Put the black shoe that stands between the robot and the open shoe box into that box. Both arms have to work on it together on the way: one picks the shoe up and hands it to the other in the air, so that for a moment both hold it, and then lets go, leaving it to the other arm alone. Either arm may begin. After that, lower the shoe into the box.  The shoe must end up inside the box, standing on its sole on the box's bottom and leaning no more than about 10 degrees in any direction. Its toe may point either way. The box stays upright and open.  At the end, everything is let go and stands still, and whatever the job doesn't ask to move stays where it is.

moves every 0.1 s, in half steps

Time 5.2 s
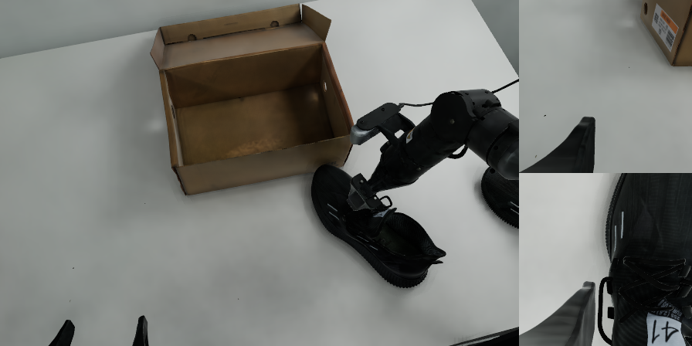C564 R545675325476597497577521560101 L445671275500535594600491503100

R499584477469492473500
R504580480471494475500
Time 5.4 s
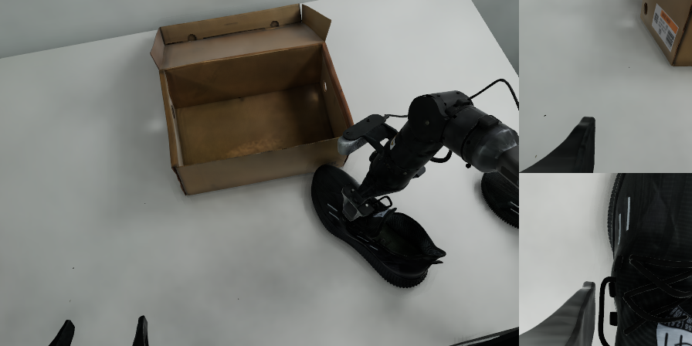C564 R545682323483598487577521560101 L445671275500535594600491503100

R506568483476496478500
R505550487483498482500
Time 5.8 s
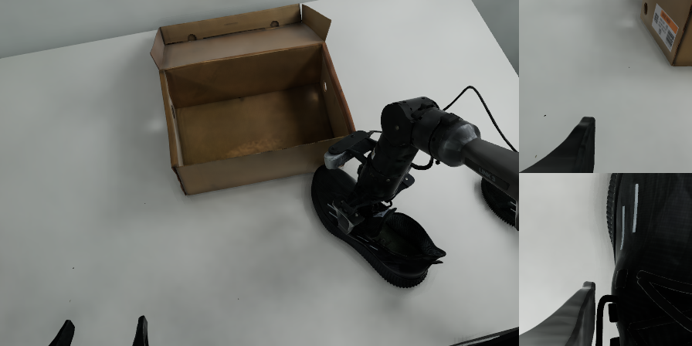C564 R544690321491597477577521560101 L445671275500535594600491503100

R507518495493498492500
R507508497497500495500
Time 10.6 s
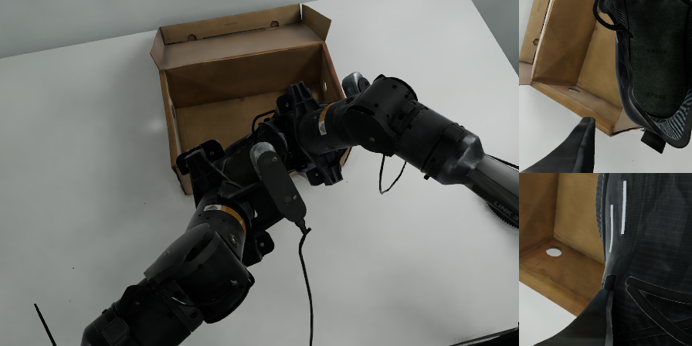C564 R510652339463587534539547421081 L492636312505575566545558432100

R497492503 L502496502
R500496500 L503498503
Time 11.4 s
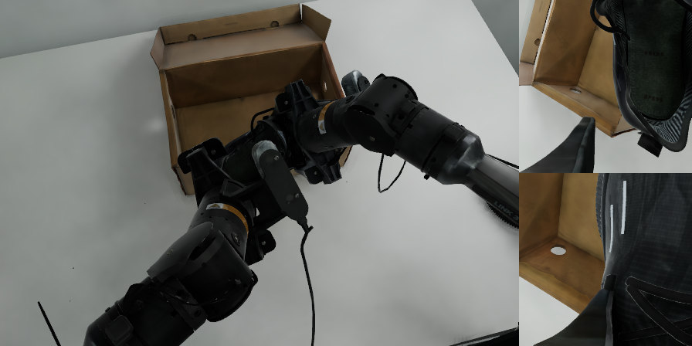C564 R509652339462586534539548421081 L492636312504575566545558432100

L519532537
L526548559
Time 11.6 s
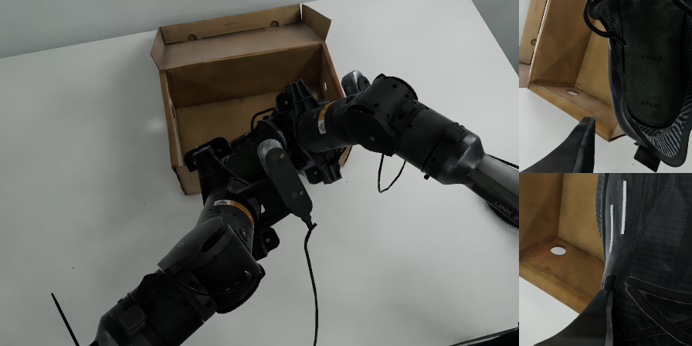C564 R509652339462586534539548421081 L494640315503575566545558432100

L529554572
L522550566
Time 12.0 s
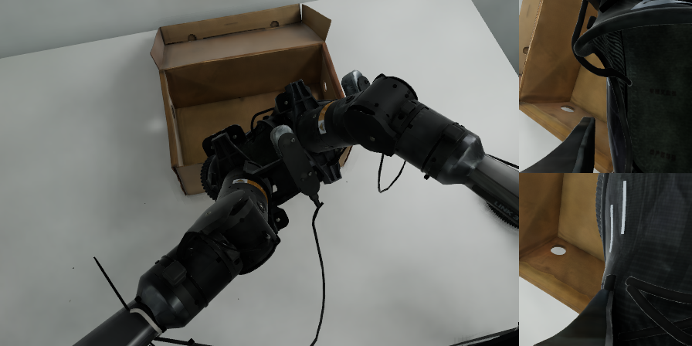C564 R509652339462586534539548422081 L497649324503576565545557431100

L505526536
L503518523
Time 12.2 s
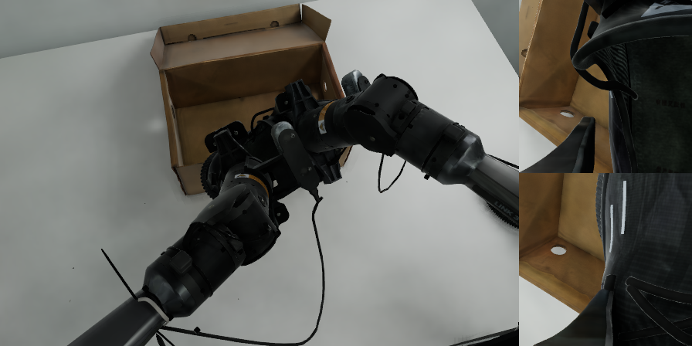C564 R509652339462586534539548422081 L497651327503575566545557432100

L502512517
L500506510
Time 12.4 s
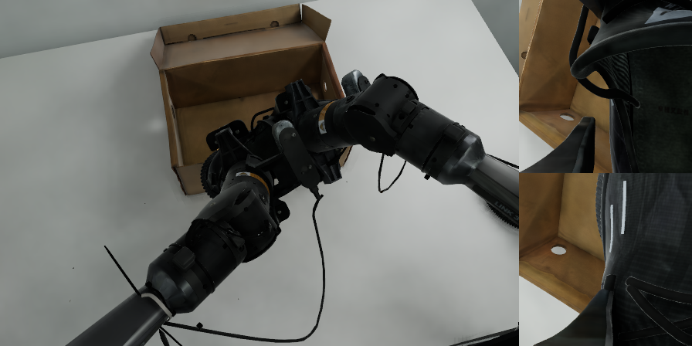C564 R509652339462586534539548422081 L497652327503575566545558432100

L498504508
L497502505
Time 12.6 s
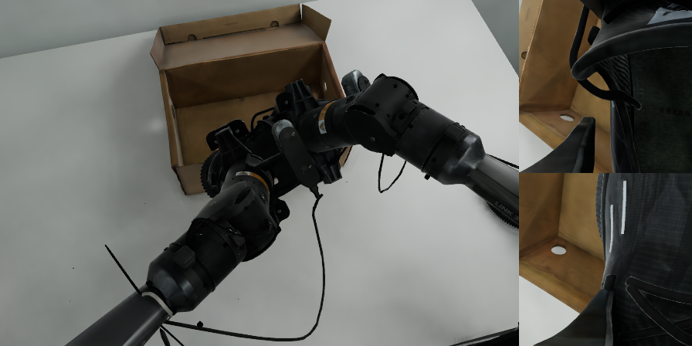C564 R509652339462586534539548422081 L497652328503575566545558432100

L499502504
L499502504
hold
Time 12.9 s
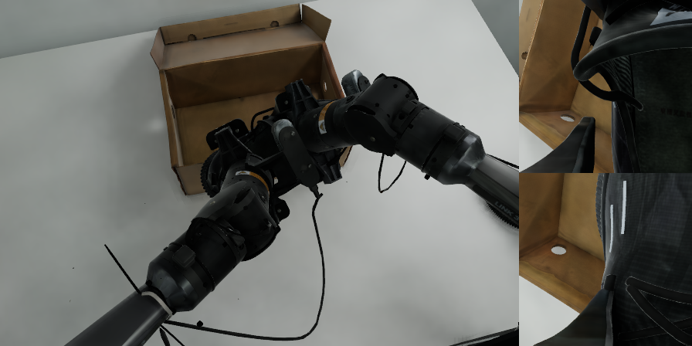C564 R509652339462586534539548422081 L497652328504575566545558432100

hold
hold
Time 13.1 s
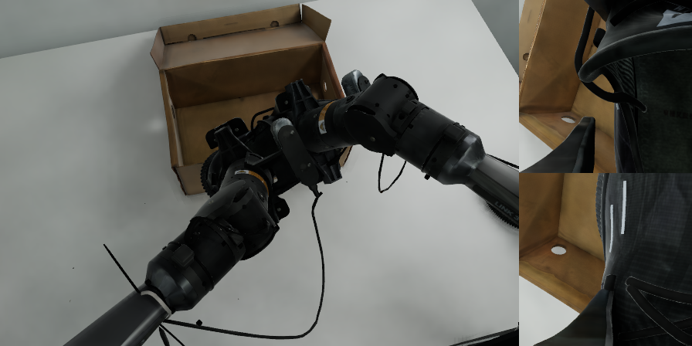C564 R509652339462586534539548422081 L497652328504575566546558432100

hold
L498502498498502500460
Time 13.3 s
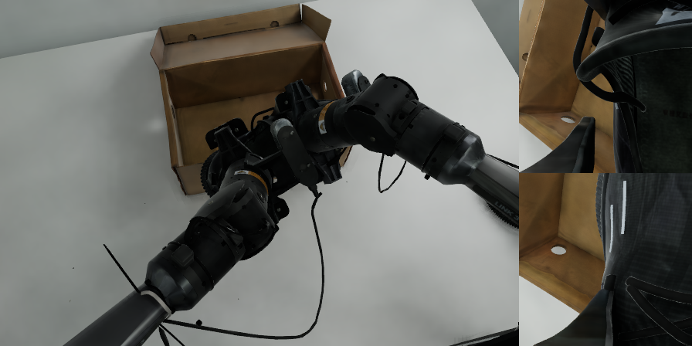C564 R509652339462586534539548422081 L497652328504575566546558432100

L500500500498502500460
L500500500500502500460
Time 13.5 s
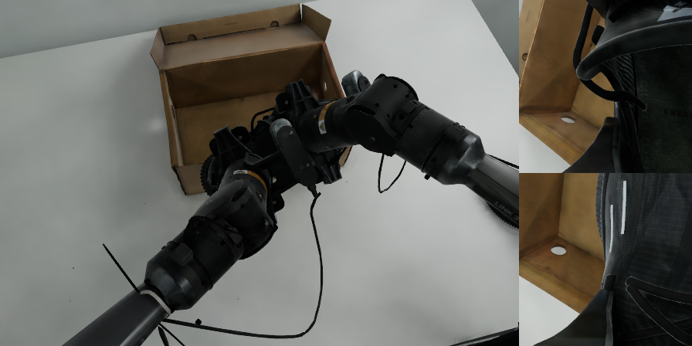C564 R509652339462586534539548421081 L497652329504575566545558432077

L500498498500500500460
L500498498500500500460
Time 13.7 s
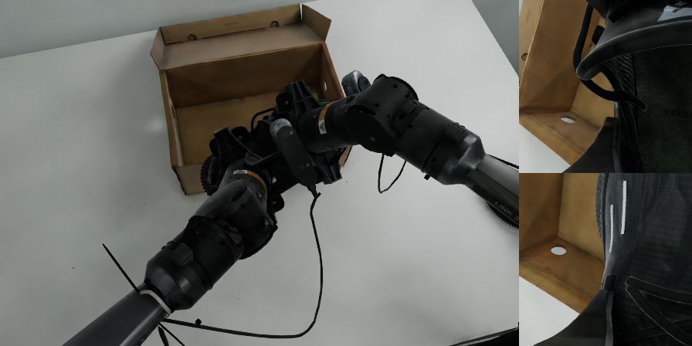C564 R509652339462586534539548421081 L497652329504575566545558432077

L500498498500500500460
hold
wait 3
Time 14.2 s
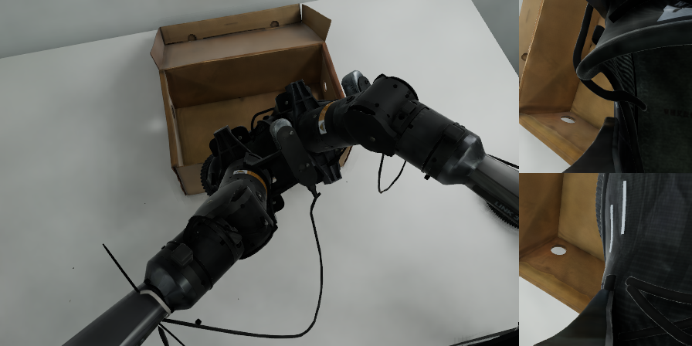C564 R509652339462586534539548421081 L497652329504575566545558432077

R500500500500500498520
R500500500500500498520
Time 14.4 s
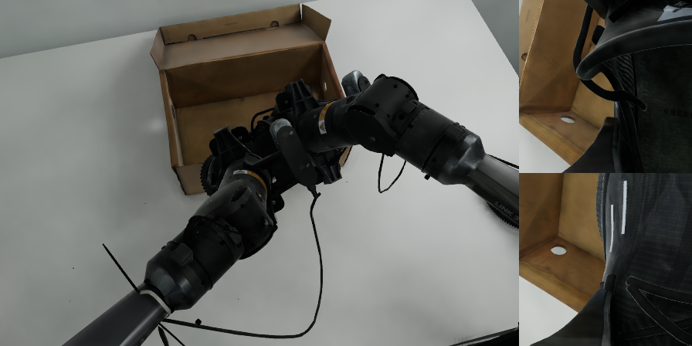C564 R509651339462586535539549422090 L497652328504575566545558432077

R500500500500500500517
L502496502
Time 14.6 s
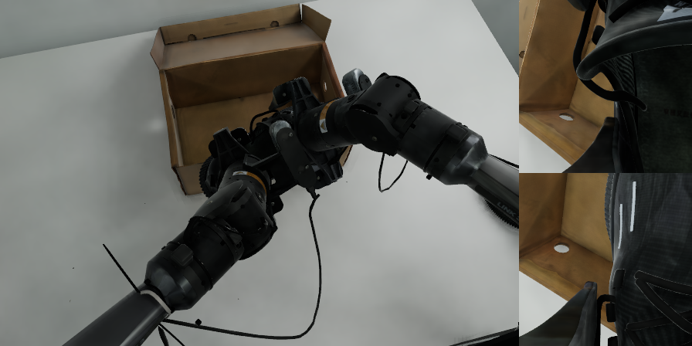C564 R509651339462585535539549422099 L497653328504576565545557431077

R500506500 L502494502
R500506500 L502494502
R500506500 L502494502
R518482494 L502496502
R536458487 L502496502
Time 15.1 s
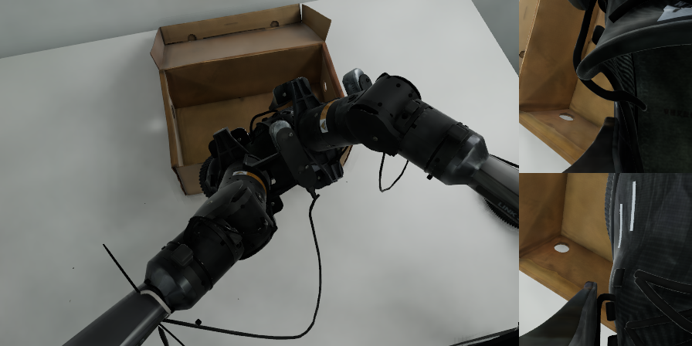C564 R510650339462585535539549422099 L497653328504576565545557431077

R565440481498496498500 L497496512500504498490
R590434481498492498500 L493494521499508496490
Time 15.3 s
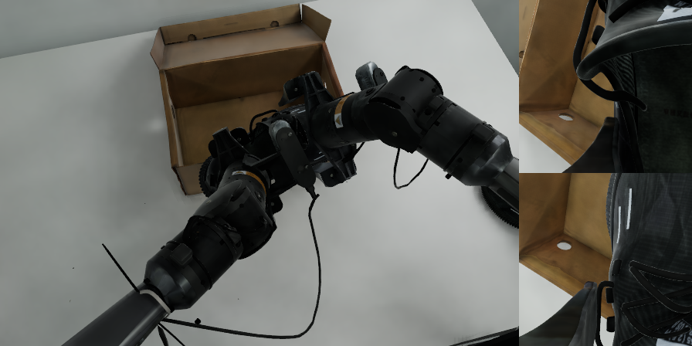C564 R515644337461585535540550423099 L496653329504576565544557431077

R611460487498482498500 L486494546495518495490
R619488491498476498500 L481492568493526494490
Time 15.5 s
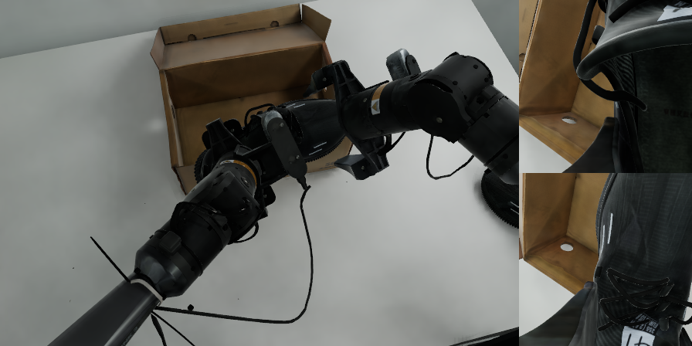C564 R524639337459585535543551425099 L494653332507577563542555428077

R606510492497474495500 L476494591491536494490
R588516492497476495500 L473496605491544494490
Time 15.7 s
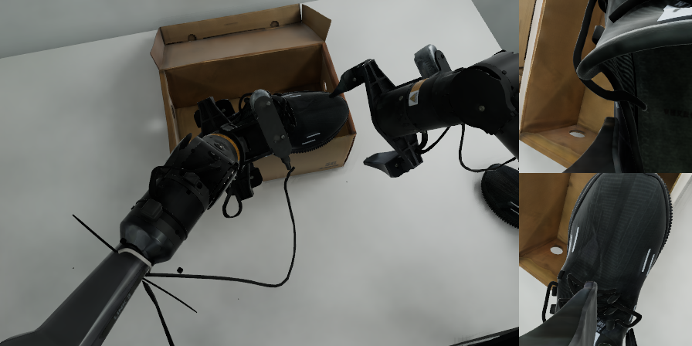C564 R533640337458585532548551429099 L491653340514579559536551422077

R553512491497484497500 L471502616493538492490
R526508491496490499500 L470508618493532494490
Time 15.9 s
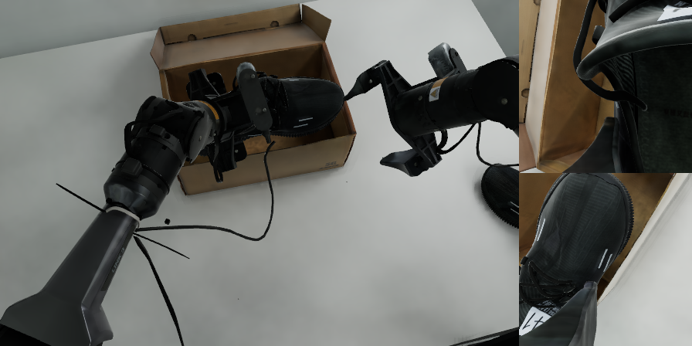C564 R537640337457585530552551431099 L488653351521580556530549418077

R508506491496496501500 L472534609493520496490
R506506491 L476554601493512496490
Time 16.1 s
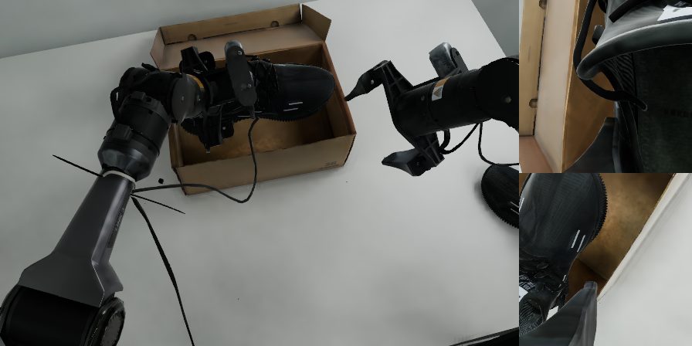C564 R537640337457585530552551432099 L485654358524581554527548416077

R506506491 L486588573485506495490
R506506493 L495608552477504495490
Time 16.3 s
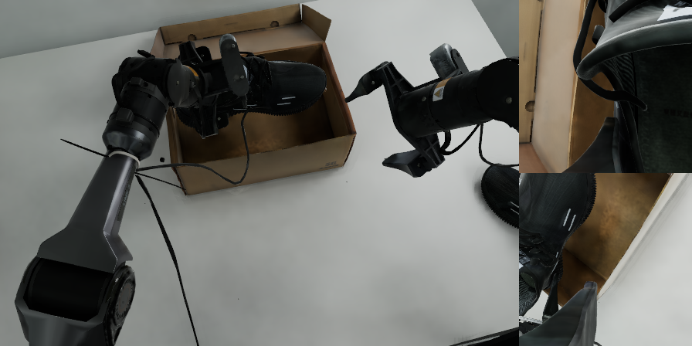C564 R537640337456585529552550431099 L482664367526583550526544414077

R503504495 L502612529475502494490
R501504496 L505606515475502493490
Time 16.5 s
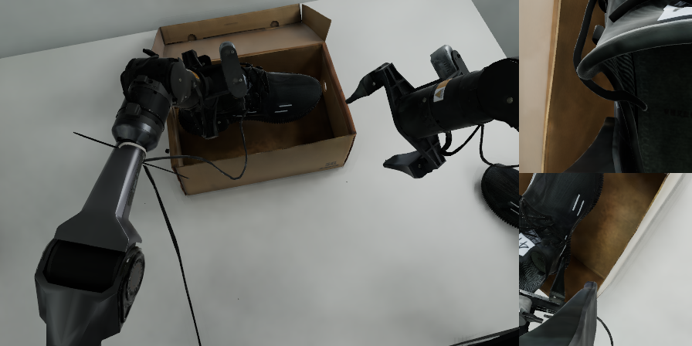C564 R537641336456585528552550431099 L482674370526586543526537411077

L507586508481502494490
L507570506487502493490
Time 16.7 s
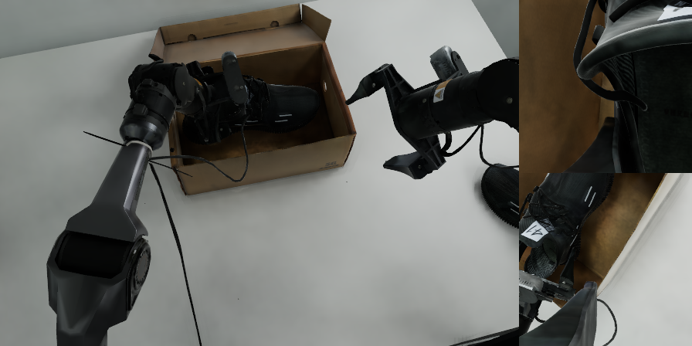C564 R537641336456585528552550430099 L482682370527588538526531409077

L505552503493502494490
L506540501
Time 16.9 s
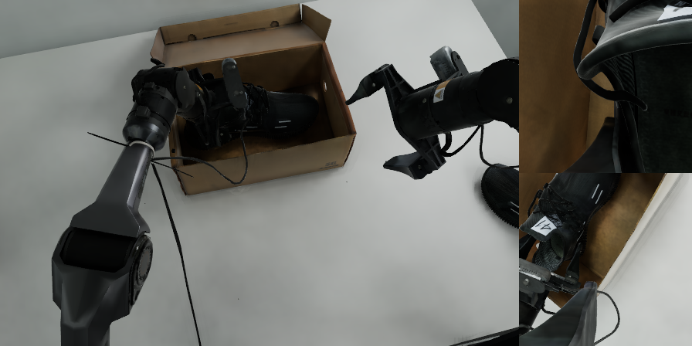C564 R537641336456585528552549430099 L482687370528589536526529408077

L506528501
L506522501
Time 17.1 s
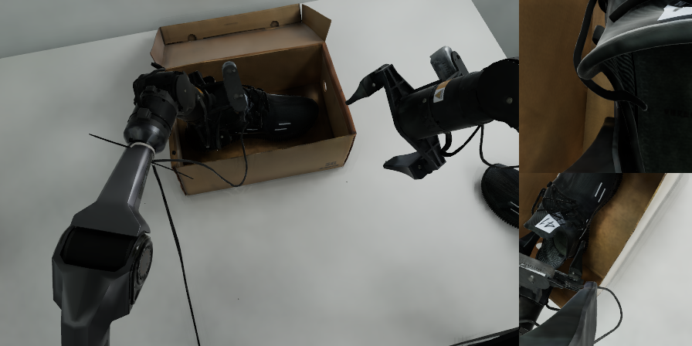C564 R537641336456585528552549430099 L482689370528589536526529408077

L506516501
L506512499
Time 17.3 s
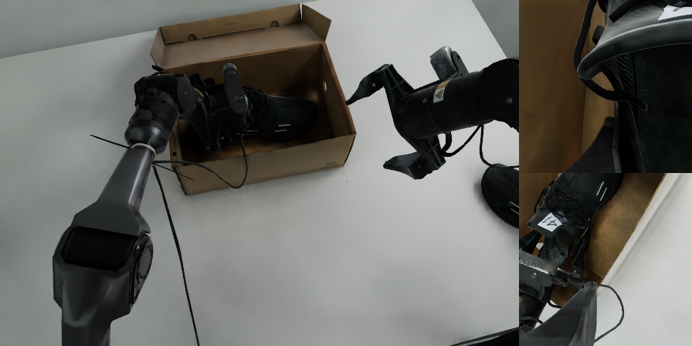C564 R537641336456585528552549430099 L482690370528589536526529408077

L506508499
L504506499
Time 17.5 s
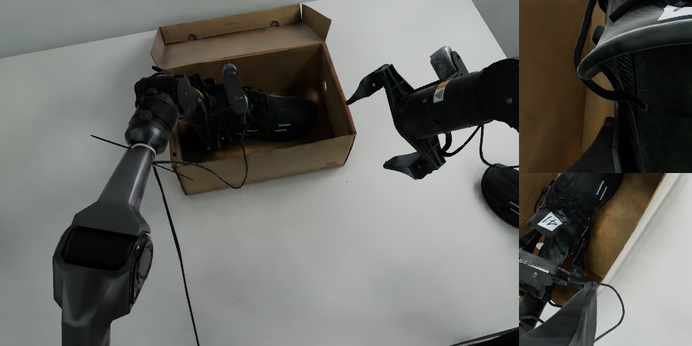C564 R537641336456585528552549430099 L482690370528589536526529408077

L505504497
L505504497
L505504497
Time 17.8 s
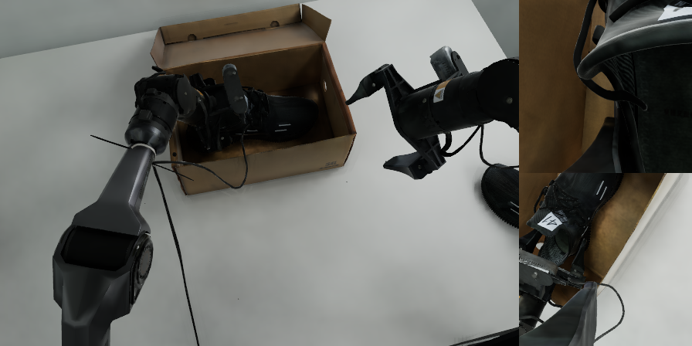C564 R537641336456585528552549430099 L482690370529589536526529408077

L505504497
L505504497
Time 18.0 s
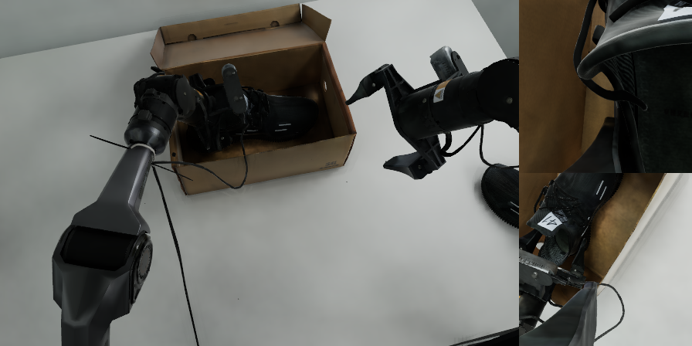C564 R537641336456585528552549430099 L482690370529588536526529408077

L503504497
hold
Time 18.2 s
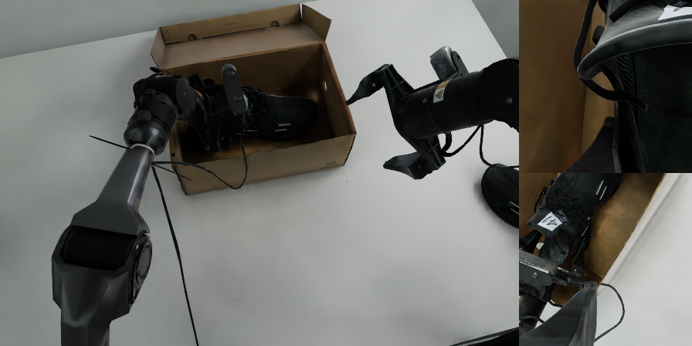C564 R537641336456585528552549430099 L482690370529588536526529408077

hold
L500506498500500500524
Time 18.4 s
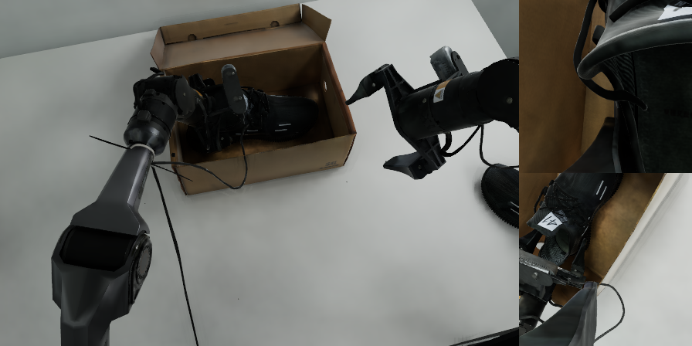C564 R537641336456585528552549430099 L482690370529588537526529408078

L500510498500500500524
L500510498498500500520
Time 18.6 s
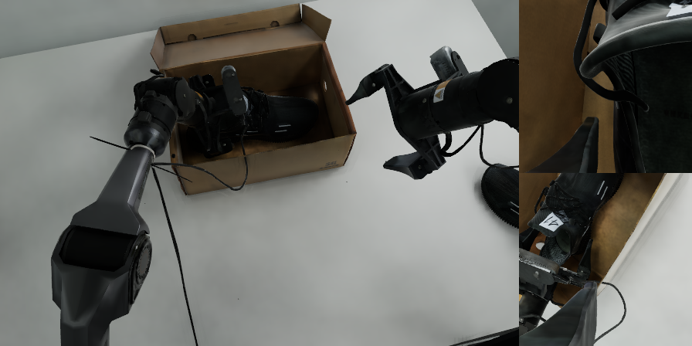C564 R537641336456585528552549430099 L483691370530588537527529408098

L500504498
hold
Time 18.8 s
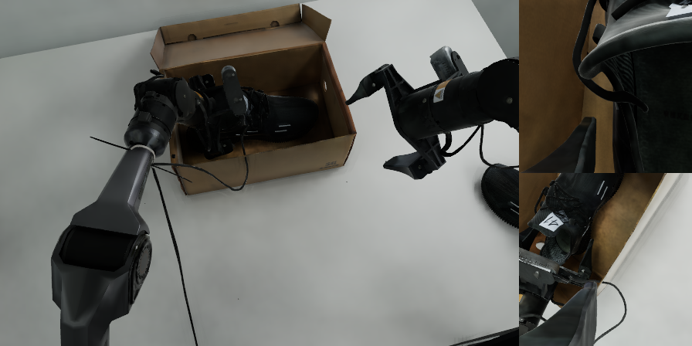C564 R537641336456585528552549430099 L483691370530588537527529408099

hold
L498478498
L499454496
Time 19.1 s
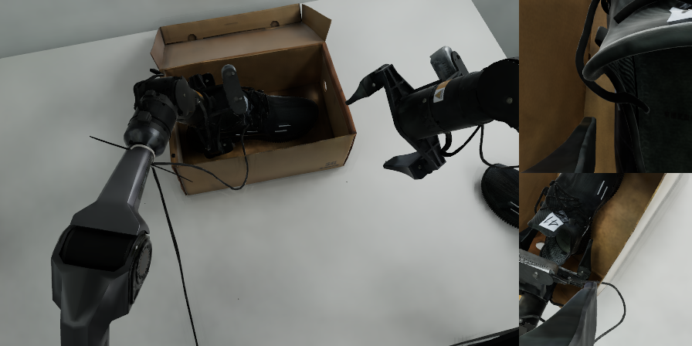C564 R537641336456585528552549430099 L483690371530588537527529408099

L496418491503500503500
L491392486509500506500
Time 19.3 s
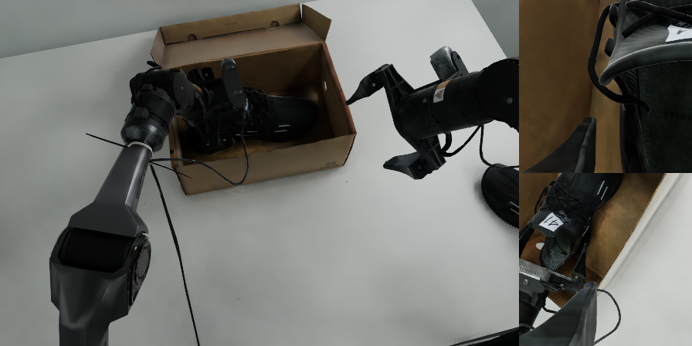C564 R537641336456585528552549430099 L483684370530588538527530409099

L483376476519500508500
L478372469525500507500
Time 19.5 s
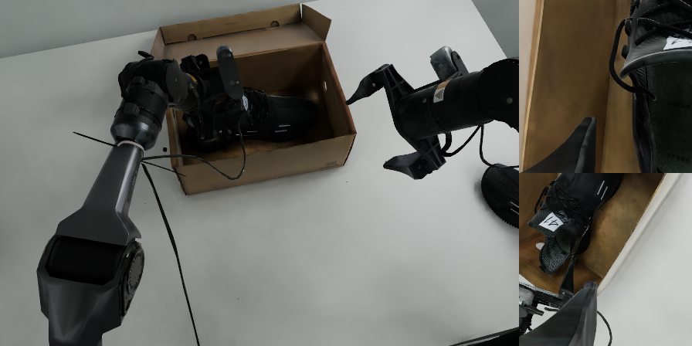C564 R537641336456585528552549430099 L481673369529586543527535410099

L468390448525500507500
L459408436523502507500
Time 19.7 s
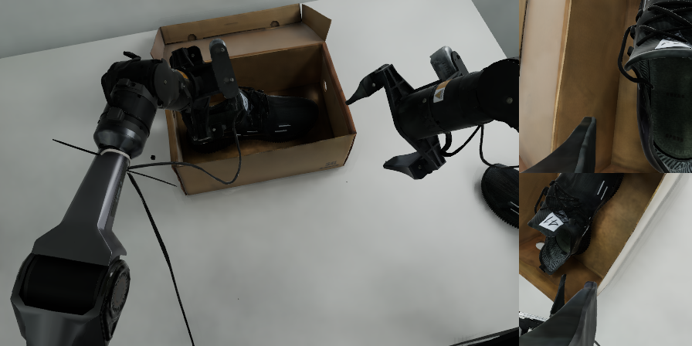C564 R537641336456585528552549430099 L480663364528583548527541413099

L455438433515502507500
L454456439509502506500
